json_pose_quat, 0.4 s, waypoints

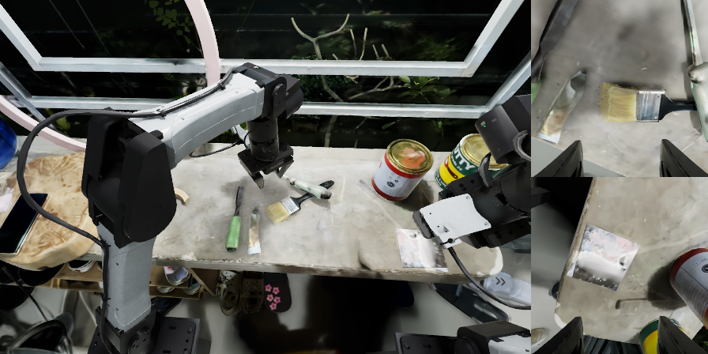R 197 -259 194, 16 4 -99, 90 40 17, 47. L 327 68 117, -6 -5 -100, 59 -81 0, 50. Camera -17 33 629, 56 7 -83, 6 -100 -4
{"right": {"position": [0.197, -0.259, 0.194], "rotation": [0.059, 0.545, 0.834, 0.061], "gripper": 0.047}, "left": {"position": [0.327, 0.068, 0.117], "rotation": [0.014, 0.950, 0.308, -0.039], "gripper": 0.050}}

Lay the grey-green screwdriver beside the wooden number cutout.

{"right": {"position": [0.197, -0.260, 0.194], "rotation": [0.060, 0.546, 0.833, 0.061], "gripper": 0.048}, "left": {"position": [0.389, 0.008, 0.100], "rotation": [0.041, 0.872, 0.483, -0.068]}}
